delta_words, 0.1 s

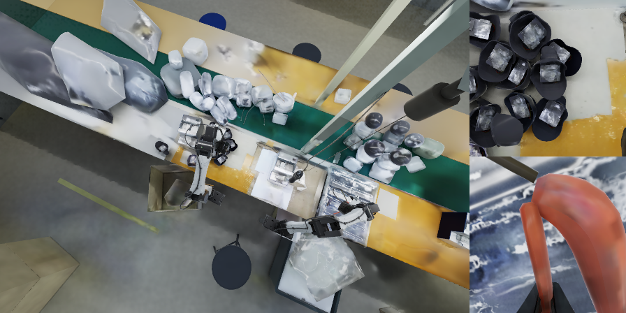R 697 1239 -3, 6 100 7, 73 1 -68, 7. L -76 1042 373, 21 89 41, 91 -2 -42, 98. Camera 1343, 2 96 27, 100 -2 0

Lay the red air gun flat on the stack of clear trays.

R right 25 down 20 near 4 tipaway 1 ccw 1 tipright 1 close 7 L right 0
